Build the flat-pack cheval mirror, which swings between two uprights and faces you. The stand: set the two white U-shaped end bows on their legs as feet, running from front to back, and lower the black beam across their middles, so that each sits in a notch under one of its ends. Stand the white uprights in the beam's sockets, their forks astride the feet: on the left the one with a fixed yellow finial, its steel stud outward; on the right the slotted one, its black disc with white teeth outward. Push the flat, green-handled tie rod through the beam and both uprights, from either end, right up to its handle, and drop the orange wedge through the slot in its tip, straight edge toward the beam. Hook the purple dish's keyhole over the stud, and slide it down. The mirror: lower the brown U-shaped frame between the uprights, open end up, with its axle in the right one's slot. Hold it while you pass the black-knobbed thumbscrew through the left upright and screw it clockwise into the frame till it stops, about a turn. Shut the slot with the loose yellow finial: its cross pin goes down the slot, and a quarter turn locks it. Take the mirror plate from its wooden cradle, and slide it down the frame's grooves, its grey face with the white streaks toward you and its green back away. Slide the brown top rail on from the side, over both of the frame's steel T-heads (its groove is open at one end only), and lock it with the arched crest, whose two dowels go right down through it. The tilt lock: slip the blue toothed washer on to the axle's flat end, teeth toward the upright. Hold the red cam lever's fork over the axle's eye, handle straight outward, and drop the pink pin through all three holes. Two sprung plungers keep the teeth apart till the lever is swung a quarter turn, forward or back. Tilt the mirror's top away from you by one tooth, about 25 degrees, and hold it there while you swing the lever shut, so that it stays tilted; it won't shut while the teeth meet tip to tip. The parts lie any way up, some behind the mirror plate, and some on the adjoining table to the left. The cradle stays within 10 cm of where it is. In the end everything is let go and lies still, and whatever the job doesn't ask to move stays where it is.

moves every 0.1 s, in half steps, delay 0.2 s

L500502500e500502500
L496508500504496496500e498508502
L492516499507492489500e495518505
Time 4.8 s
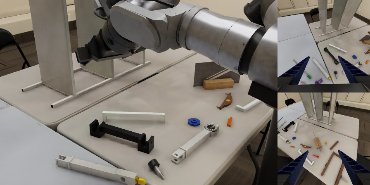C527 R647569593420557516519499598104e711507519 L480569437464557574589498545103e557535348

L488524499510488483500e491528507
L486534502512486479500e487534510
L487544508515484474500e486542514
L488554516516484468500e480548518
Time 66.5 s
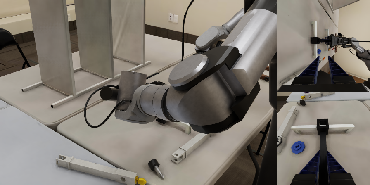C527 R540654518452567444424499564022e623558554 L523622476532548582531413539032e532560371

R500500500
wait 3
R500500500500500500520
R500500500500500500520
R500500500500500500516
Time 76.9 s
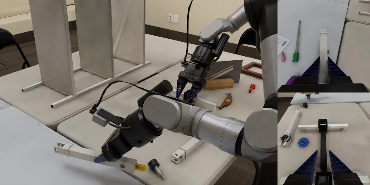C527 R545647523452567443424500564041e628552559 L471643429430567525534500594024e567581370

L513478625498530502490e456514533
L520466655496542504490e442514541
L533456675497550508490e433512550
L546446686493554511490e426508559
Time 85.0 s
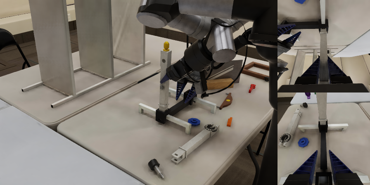C527 R545647523452567443424500564041e628552559 L524616502448573544435500424024e514531444

L500508498
L500508500
L500512500
L500512500
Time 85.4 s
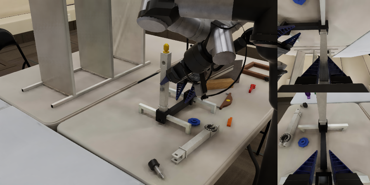C527 R545647523452567443424500564041e628552559 L524617502448573544435500424024e514533443

L500508500
L502508500
L502508500
L500508498
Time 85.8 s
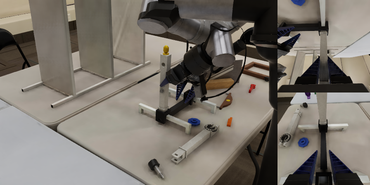C527 R545647523452567443424500564041e628552559 L524619502448573544435500424024e514535444

L500508498
L500508500
L500504500e499512494
hold
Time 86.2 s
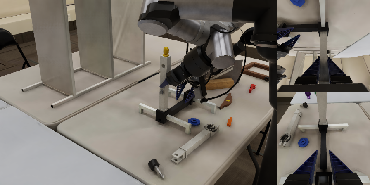C527 R545647523452567443424500564041e628552559 L524620502448573544435500424024e515536444

hold
hold
hold
L502502498500500500520
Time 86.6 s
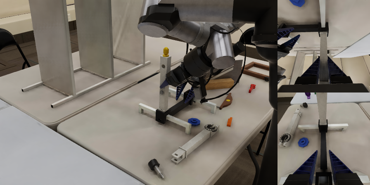C527 R545647523452567443424500564041e628552559 L524621502448573544435500424024e514537443

L502502498500500500520
L502502498500500500516
hold
hold
hold
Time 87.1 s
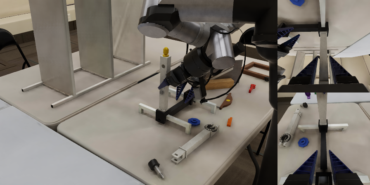C527 R545647523452567443424500564041e628552559 L524621502448573545435500424043e514537443

hold
L511486491
L520470484
L526462483
L526462481
L517478490
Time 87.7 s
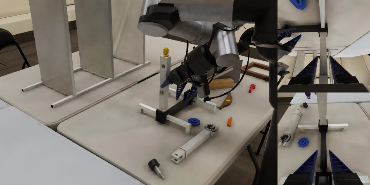C527 R545647523452567443424500564041e628552559 L527617499448573544435500424043e514536443

L506492499
hold
hold
L496500498498498498500e500498498
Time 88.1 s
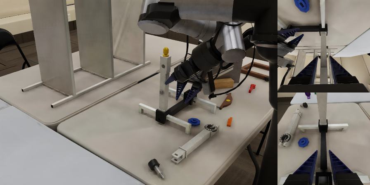C527 R545647523452567443424500564041e628552559 L530614497448573544435500424043e514535444

L490502485495490495500e497496494
L480506470495478493500e494496487
L475510457493470489500e492496481
L473512441488462483500e487494471
L478510432487456479500e486494465
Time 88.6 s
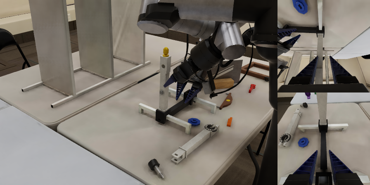C527 R545647523452567443424500564041e628552559 L527615492447577536444500417043e514534442

L485508427487452477500e486494463
L495504422487450475500e487492461
L505498423487448475500e487490461
L515492426487450475500e490492463
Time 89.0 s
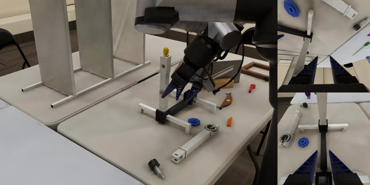C527 R545647523452567443424500564041e628552559 L524617477453588510474497404043e511533435

L522486433487452477500e492492463
L525484441489456479500e492492465
L527482453492464481500e494490466
L526482463492470483500e495492470
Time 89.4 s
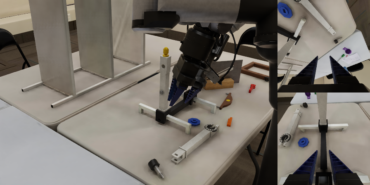C527 R545647523452567443424500564041e628552559 L527616462468594488505489401043e509531428

L521486475494476487500e497494478
L511492487497486492500e498496486
L504498496e499498492
hold
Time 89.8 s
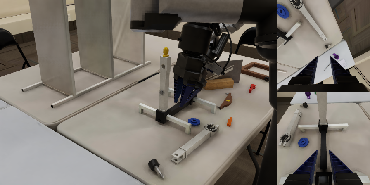C527 R545647523452567443424500564041e628552559 L533612453485596476526481405043e508529422

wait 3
L498500502e500500498
L497498512502494498500e500504498
L495498527503488494500e500508498
L493496541505482491500e500514500
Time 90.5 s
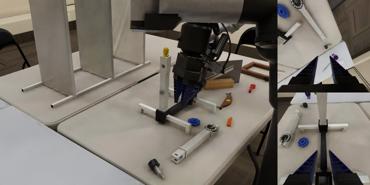C527 R545647523452567443424500564041e628552559 L533612453486596476528480406043e508529422

L490494552507476487500e500518500
L487492560508472483500e502522500
L483488564512466479500e502524498
L484484566513462474500e502526498
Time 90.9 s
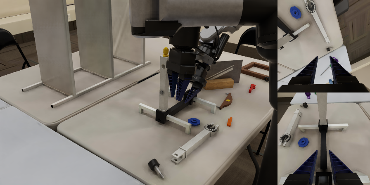C527 R545647523452567443424500564041e628552559 L532611462497598478540481410043e508532422

L480480569513460472500e504530500
L476476569514460468500e504532500
L471474564518458464500e504530496
L467472558520456461500e505530491
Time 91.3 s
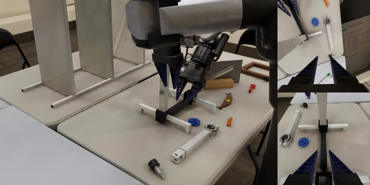C527 R545647523452567443424500564041e628552559 L529608474518598488557480420043e508537421

L464472553519456459500e505532493
L461472543519458459500e507530493
L456474533520460461500e507528491
L455476527520462465500e507526491
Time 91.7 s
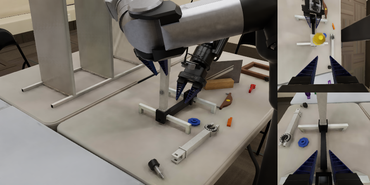C527 R545647523452567443424500564041e628552559 L522601488547587514573470439043e509544420

L456478519518466468500e507524491
L461482513517470472500e505520493
L466488506514476478500e505518493
L474494503510484485500e504512496
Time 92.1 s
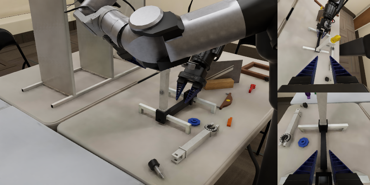C527 R545647523452567443424500564041e628552559 L513596493560569539578458454043e511549418

L486496502507490489500e502506498
L496498500502496496500e502504500
hold
hold
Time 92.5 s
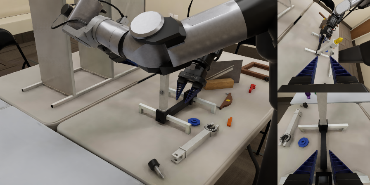C527 R545647523452567443424500564041e628552559 L508594494562561550579453460043e511551417

hold
hold
R496496484498500504500e500500500
R487486441493496511500e498504498
R485474389488494518500e496508496
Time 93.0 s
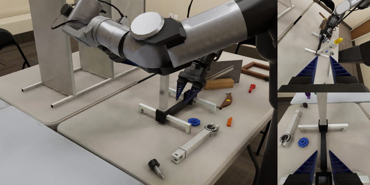C527 R545647523452567443424500564041e628552559 L508594494562560550579453460043e511552417

R491466354484496518500e495510495
R514468341484496514500e495510493
R530472347487496508500e493510493
R549480367490498499500e495510495
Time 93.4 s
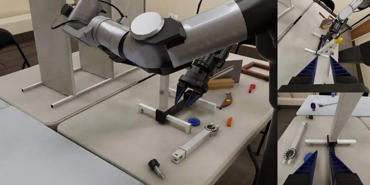C527 R542641501445556438423495563041e627554558 L508594494562561550579453460043e511552417

R550484397494498497500e497508494
R539494437496498496500e498506496
R517498472e498504498
R503500494
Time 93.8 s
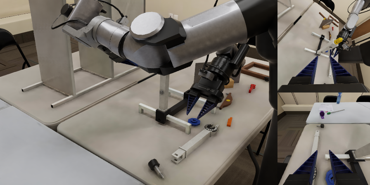C527 R550637477445552434422498563041e627555557 L508594494562561550579453460043e511552417

hold
hold
hold
hold
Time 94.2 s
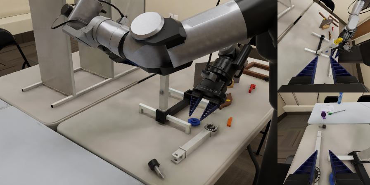C527 R551637475446551434422499563041e627556557 L508594494562561550579453460043e511552417

hold
R502502496e496500498
R501508494504504498500e494502497
R507520493509510493500e491504495
R521532489513508488500e491508493
R537540490514506484500e493510493
R545538491512502482500e495508493
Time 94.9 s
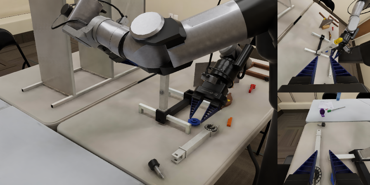C527 R552640475445556439425498566041e625556556 L508594494562561550579453460043e511552417

R535526492509498487500e498506496
R514510496e500504498
hold
hold
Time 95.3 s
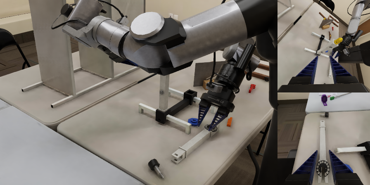C527 R559647473450566444425500567041e624558555 L508594494562561550579453460043e511552417

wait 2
R495508495
R491514489
R489518489
R487516491
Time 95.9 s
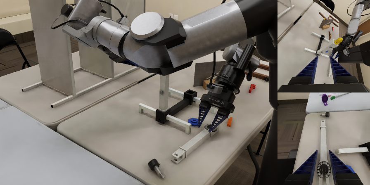C527 R559647472450566444425500566041e624558554 L508594494562561550579453460043e511552417

R492510497
R492508497e505514493
R491510495e505518491
R491510493
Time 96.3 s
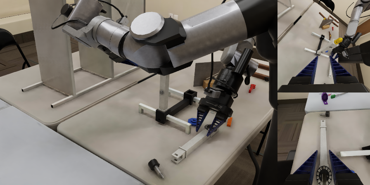C527 R557650470450567444425500566041e622561552 L508594494562561550579453460043e511552417

R492512497
R492510497502500502500
R494508497
R494508497
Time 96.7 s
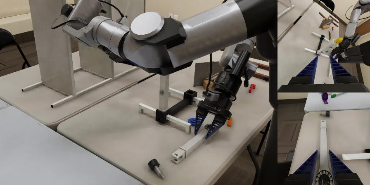C527 R556652468450567444425500566041e622564550 L508594494562561550579453460043e511552417

R494508499
R494506499
R494506499
R494506499
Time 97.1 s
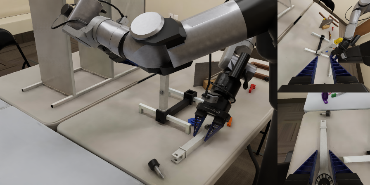C527 R555653467450567445425499566041e621565549 L508594494562561550579453460043e511552417

R496506496
R496506496
R494506499
R494506499
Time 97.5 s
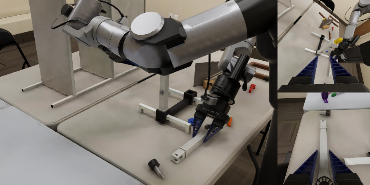C527 R554655467450567445425499566041e621566548 L508594494562561550579453460043e511552417

R496506496e505512493
R496506496e505512493
R494506499
R494504501
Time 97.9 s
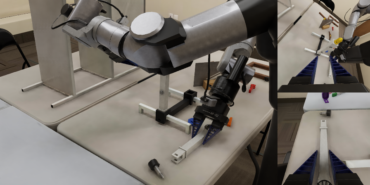C527 R553655465450566444425499566041e621568546 L508594494562561550579453460043e511552417

R498502502500502500460
R498502502500500500460
R500502502500500500474
R500502502500500500477
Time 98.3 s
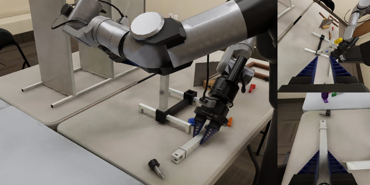C527 R552656465450566445425499567025e621569546 L508594494562561550579453460043e511552417

R498502502500500500477
R498502504502500500477
hold
hold
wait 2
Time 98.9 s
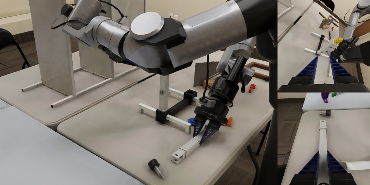C527 R552656465450567445425499566024e620568546 L508594494562561550579453460043e511552417

hold
R500462502
R500422502
R497396492
R497394490
R497396492
R497396494
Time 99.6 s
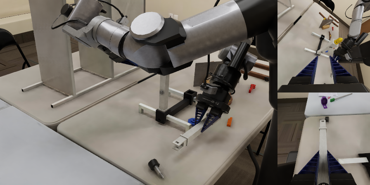C527 R553642466450568446426499567024e619560551 L508594494562561550579453460043e511552417

R499396494
R497396494
R497438492
R497478494
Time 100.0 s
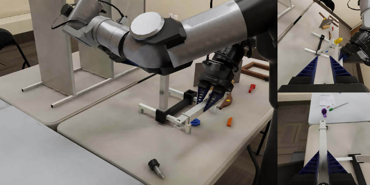C527 R553622466450568446426499567024e617547556 L508594494562561550579453460043e511552417

R502496498
R502496496
R500496496
R500496496
R500496496
R500496496
R500496496
R500496496
R500496496
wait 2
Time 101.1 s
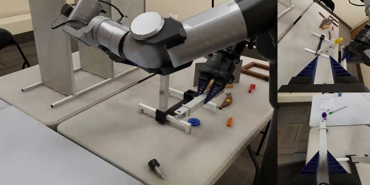C527 R552617466450567446425499567024e616543557 L508594494562561550579453460043e511552417

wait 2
R500502502498502498490e504502502
R501506510495510493490e506502503
R499512524492520483490e511500505
R498516538491528477490e515500508
R497518547487536471490e519500510
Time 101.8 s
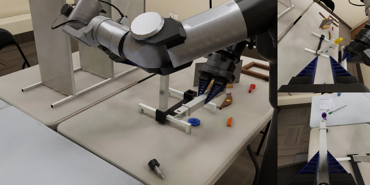C527 R553617466451567445429504570024e617543557 L508594494562561550579453460043e511552417

R502522550482544464490e521500512
R504520554479550460490e525500511
R509518557477556456490e528500513
R511518557474560453490e530500513
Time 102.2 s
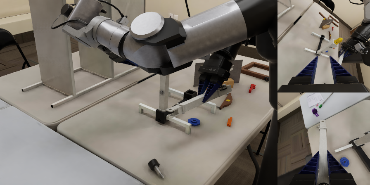C527 R554620474453573450455529584024e621543559 L508594494562561550579453460043e511552417

R514514555472562451490e532500512
R516506552470564451490e534498512
R516500548468566449490e536496512
R515496545466566450490e533496510
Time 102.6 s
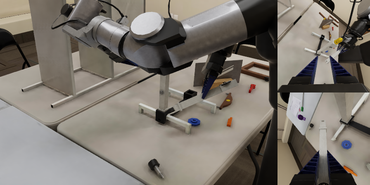C527 R558623484459579453510555583024e627543561 L508594494562561550579453460043e511552417

R513490541464566452490e535496510
R510482537464564452490e535496510
R508476533464560454490e533496508
R502472530465558458490e533494506
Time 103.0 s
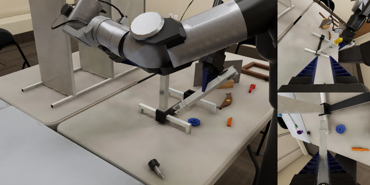C527 R561621491465580450560560554024e633542563 L508594494562561550579453460043e511552417

R499472528465554462490e531494506
R499470526468546466490e529494505
R497470525472540469490e525494503
R495472523475534475490e521494504
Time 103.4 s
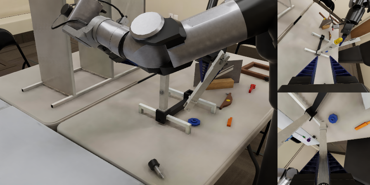C527 R562613496468575442592540500024e640541565 L508594494562561550579453460043e511552417

R496478521480528480490e518494502
R496486517486520486490e514496502
R497492510491512493490e508498501
R501498508498506496490e506500501
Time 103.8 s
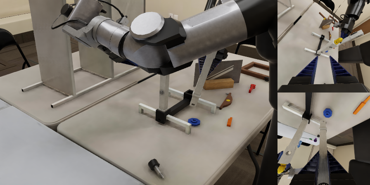C527 R560607499466569437594522473024e644540565 L508594494562561550579453460043e511552417

R503502506
hold
R504504502
R502504504
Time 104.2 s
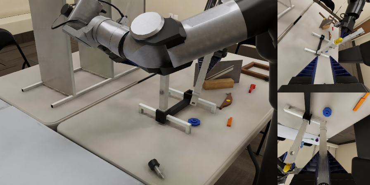C527 R560606500465569436593519469024e645539565 L508594494562561550579453460043e511552417

R502502504
R502502504
R502502502
R502504502
R502504504
R502504504
R502502504
R502502504
R502502502
R502504502
R502504504
R502502504
R502502504
R502504502
R502504502
R502502504
R502502504
R502504502
R502504502
R502502504
R502502504
R497506525500506496490e504500500
R487512576498522486490e510494501
R478514638499542478490e519486504
R479510668499550476490e525480503
R488502656496546480490e521482504
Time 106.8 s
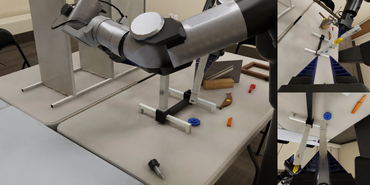C527 R559607506464569438592514463024e645539566 L508594494562561550579453460043e511552417

R496498607496532486490e514488502
R502500548499514494490e508494501
R501500512
R502502504
